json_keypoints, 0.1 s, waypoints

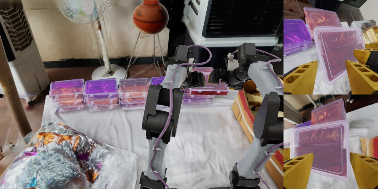R 397 -167 230, 56 24 -80, -5 -95 -31, 80. L 401 -51 226, 44 -56 -70, -35 -83 44, 60. Camera -354 219 855, 74 -4 -67, -5 -100 0
{"right": {"points": [329.9, -195.3, 325.1, 399.2, -119.6, 245.4, 394.5, -214.2, 214.0]}, "left": {"points": [348.4, 16.2, 310.5, 387.0, -84.4, 244.2, 415.1, -18.0, 208.6]}}

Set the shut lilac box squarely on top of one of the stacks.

{"right": {"points": [330.3, -193.4, 336.8, 399.5, -113.0, 261.8, 397.9, -206.4, 226.6]}, "left": {"points": [349.6, 1.5, 321.1, 384.6, -102.5, 258.3, 415.7, -38.9, 221.2]}}
